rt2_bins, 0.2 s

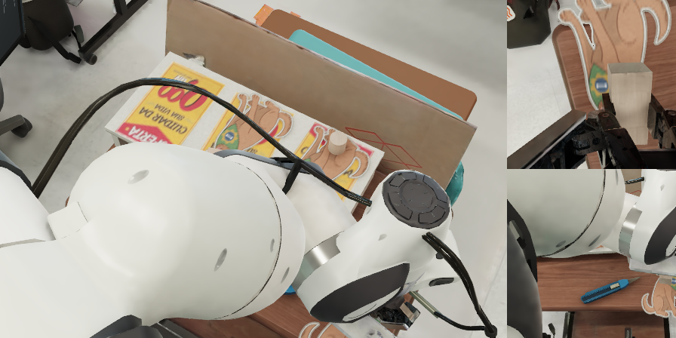R 501 -213 83, 0 0 -100, 14 99 0, 30. Camera 173 -236 962, 43 28 -86, 55 -83 0

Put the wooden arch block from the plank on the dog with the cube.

0 139 144 152 128 128 128 255
